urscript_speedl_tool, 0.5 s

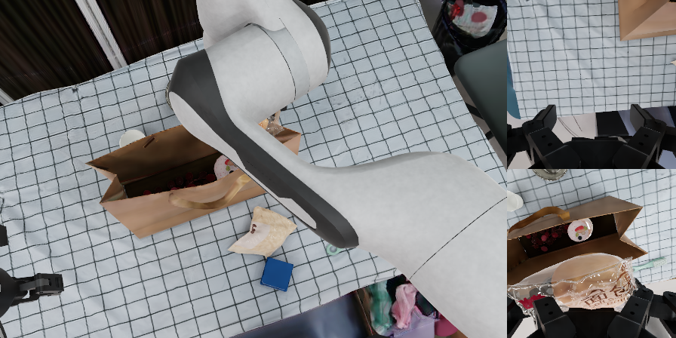R -16 717 297, 2 99 -13, 100 -1 7, 73. L -348 734 11, 1 100 0, 97 -1 25, 85. Camera 1096, 0 96 28, 100 0 0

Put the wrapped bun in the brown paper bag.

speedl(in_tool([-0.016, -0.115, -0.009, -0.01, 0.26, -0.24]), a=5) # right
rq_move(36) # right
speedl(in_tool([0.000, 0.000, 0.000, 0.00, 0.00, 0.00]), a=5) # left
rq_move(1) # left
